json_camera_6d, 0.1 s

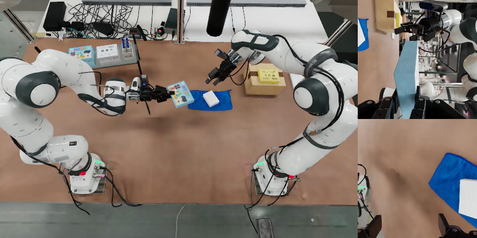R 182 -205 1125, -61 60 51, 63 -2 78, 88. L -35 -131 1037, 100 1 0, 1 -43 -90, 27. Camera 1159, 2 -40 -91
{"right": {"position": [0.182, -0.205, 1.125], "rotation": [-0.480, -0.799, 0.361, 0.627, -0.024, 0.779], "gripper": 0.088}, "left": {"position": [-0.035, -0.131, 1.037], "rotation": [0.010, -0.901, 0.434, 0.009, -0.434, -0.901], "gripper": 0.027}}

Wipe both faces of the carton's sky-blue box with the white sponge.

{"right": {"position": [0.204, -0.202, 1.144], "rotation": [-0.453, -0.812, 0.368, 0.766, -0.144, 0.627], "gripper": 0.089}, "left": {"position": [-0.042, -0.129, 1.034], "rotation": [-0.082, -0.910, 0.407, 0.018, -0.410, -0.912], "gripper": 0.000}}
